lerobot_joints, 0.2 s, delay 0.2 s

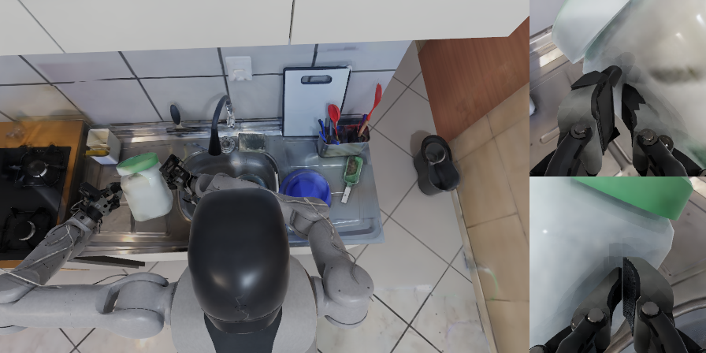R joints -30 -94 9 -69 -25 7 15, 424 306 149, 36 88 -31, 86 -44 -25, 0. L joints 108 6 -60 -86 29 -21 55, 385 457 154, 81 -55 -22, -57 -82 -8, 0. Camera 43 -48 1237, 31 -1 -95, -4 -100 0
{"right_j1.pos": -29.6, "right_j2.pos": -93.6, "right_j3.pos": 8.9, "right_j4.pos": -69.0, "right_j5.pos": -24.7, "right_j6.pos": 7.4, "right_j7.pos": 14.6, "right_grip.pos": 0, "left_j1.pos": 108.0, "left_j2.pos": 5.6, "left_j3.pos": -59.6, "left_j4.pos": -86.3, "left_j5.pos": 29.0, "left_j6.pos": -20.7, "left_j7.pos": 54.9, "left_grip.pos": 0}

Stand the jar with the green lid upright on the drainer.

{"right_j1.pos": -30.5, "right_j2.pos": -91.5, "right_j3.pos": 8.1, "right_j4.pos": -74.9, "right_j5.pos": -25.1, "right_j6.pos": 9.1, "right_j7.pos": 15.2, "right_grip.pos": 0, "left_j1.pos": 109.0, "left_j2.pos": 10.3, "left_j3.pos": -54.5, "left_j4.pos": -90.4, "left_j5.pos": 27.1, "left_j6.pos": -17.4, "left_j7.pos": 60.3, "left_grip.pos": 0}
